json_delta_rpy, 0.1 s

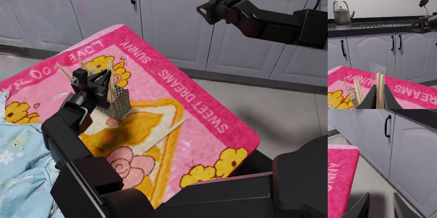R 547 -318 211, 92 -13 -37, -14 -99 0, 25. L 559 126 214, 28 -96 6, -96 -28 -3, 8. Camera 114 388 739, 38 -43 -82, -75 -66 0

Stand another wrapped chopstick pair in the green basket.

{"right": {"grip": 0.26}, "left": {"position": {"x": -0.1, "y": 0.6, "z": -2.1}, "grip": 0.03}}
